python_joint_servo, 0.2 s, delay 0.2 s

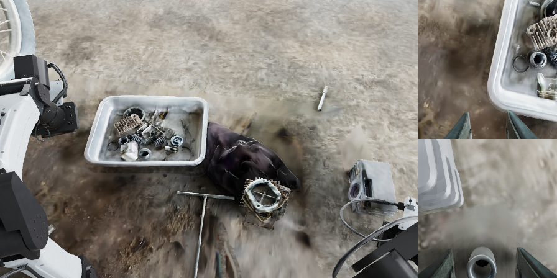R joints -56 90 38 -16 -19 -37, 221 -476 18, 48 -12 -87, -25 -97 -1, 49. L joints 19 91 82 -57 0 0, 354 374 188, 39 13 -91, 33 -94 0, 30. Camera -100 -39 830, 58 6 -81, 11 -99 0
right.servo_j([-0.970, 1.573, 0.672, -0.274, -0.333, -0.644])
right.gripper.move(0.049)
left.servo_j([0.329, 1.587, 1.433, -0.994, -0.002, -0.006])
left.gripper.move(0.030)

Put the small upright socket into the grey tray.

right.servo_j([-0.955, 1.579, 0.672, -0.275, -0.322, -0.632])
right.gripper.move(0.048)
left.gripper.move(0.029)
